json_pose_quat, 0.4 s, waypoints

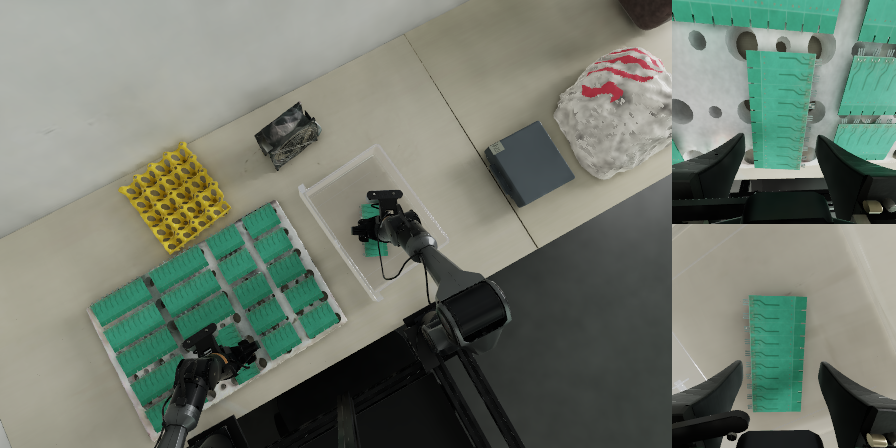R 274 -294 41, 16 5 -99, -42 -90 -12, 76. L 163 161 68, -9 -7 -99, 4 -100 7, 71. Camera 194 -121 1111, 13 -8 -99, -48 -88 0
{"right": {"position": [0.274, -0.294, 0.041], "rotation": [0.044, -0.972, 0.222, -0.072], "gripper": 0.076}, "left": {"position": [0.163, 0.161, 0.068], "rotation": [0.035, 0.998, 0.019, -0.044], "gripper": 0.071}}

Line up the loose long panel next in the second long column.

{"right": {"position": [0.281, -0.291, 0.023], "rotation": [0.038, -0.972, 0.217, -0.077], "gripper": 0.077}, "left": {"position": [0.162, 0.161, 0.049], "rotation": [0.036, 0.998, 0.016, -0.044], "gripper": 0.070}}
